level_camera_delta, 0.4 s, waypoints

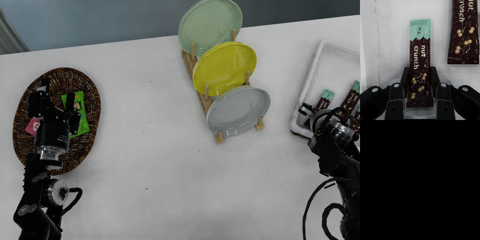R 383 1104 382, 16 85 50, 85 14 -51, 33. L -290 940 399, 2 4 100, -42 -91 4, 87. Camera 1130, 0 95 32, 100 0 0

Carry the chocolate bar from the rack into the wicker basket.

R499465498501500500467 L519495482495507502500
